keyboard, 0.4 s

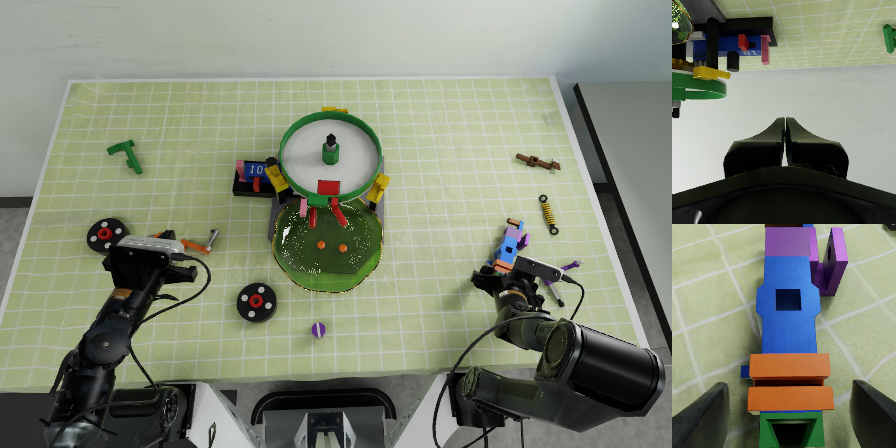R 394 839 259, 28 71 64, 93 -2 -38, 64. L -269 649 259, 12 42 90, -99 0 13, 0. Camera 868, 3 91 41, 100 -3 0

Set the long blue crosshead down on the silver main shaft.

R> d1 f4 w4
